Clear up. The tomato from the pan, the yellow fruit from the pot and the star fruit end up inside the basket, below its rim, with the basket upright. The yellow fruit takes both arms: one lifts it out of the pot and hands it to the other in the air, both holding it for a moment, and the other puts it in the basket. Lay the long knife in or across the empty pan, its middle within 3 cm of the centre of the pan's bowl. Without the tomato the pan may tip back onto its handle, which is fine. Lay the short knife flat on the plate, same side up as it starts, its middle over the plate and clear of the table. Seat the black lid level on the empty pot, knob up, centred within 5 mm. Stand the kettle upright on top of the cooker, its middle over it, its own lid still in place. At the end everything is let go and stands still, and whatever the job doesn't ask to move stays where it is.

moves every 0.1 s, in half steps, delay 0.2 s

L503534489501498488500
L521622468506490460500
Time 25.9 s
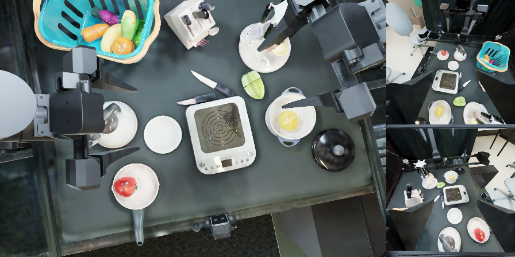C586 R483604257577564504505501400087 L530594273428563471464502593086

L558718448514482424500
L608770453521482400500
L650756475526486397500
L657698499525490411500
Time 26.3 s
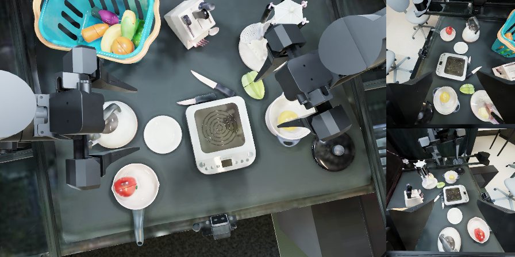C586 R483604257577564504505501400087 L538623266457586471459510591086

L614618509519494442500
L549544507507500476500
L510506501
hold
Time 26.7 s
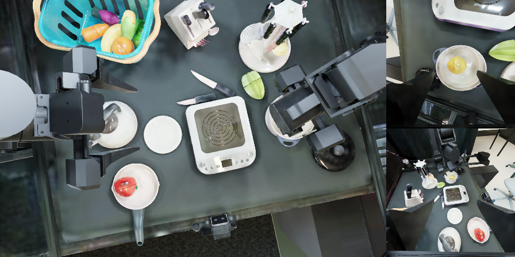C586 R483604257577564504505501400087 L563656265508598483461518590086

hold
hold
R504528482497504511500
R506600440489516538500
R490682389482530571500
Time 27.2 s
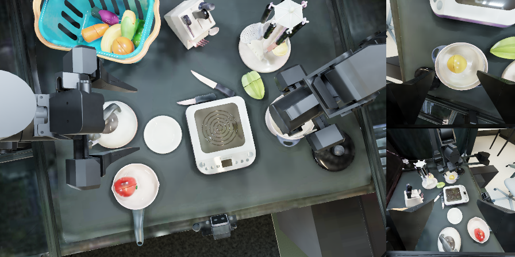C586 R483605257576564504505500400087 L563657265509598484462518590086

R453726359480536597500
R411716362486532603500
R393670392494524590500
R417602436498514560500
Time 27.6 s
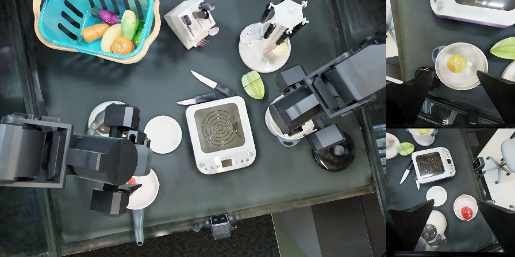C586 R475641235534593485489488401087 L563656265508598484462518590086

R463540474500504525500
R494506494
hold
hold
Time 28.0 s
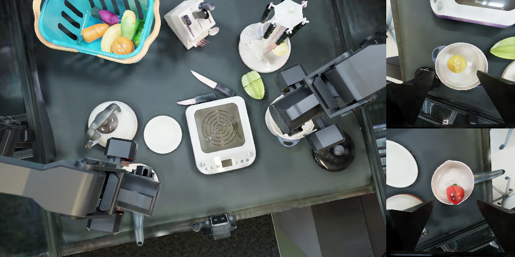C586 R461659223498598483486483403087 L563656265508598484462518590086

hold
L497506504501500502477
L496512505501500502477
R499506498500500500478 L495514507500500500489
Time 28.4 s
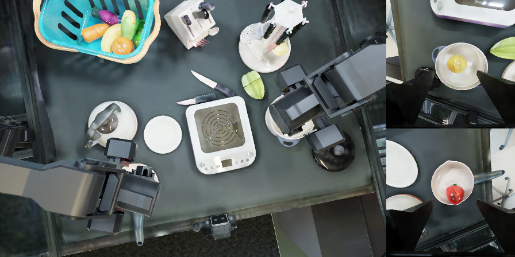C586 R461659223498598483486483403087 L563656265508598483462518590080

R500512496500502500478 L496514509502500499509
R500516496500502500491 L497518504
R500516496500500500509 L502522499
R500518496 L503524496
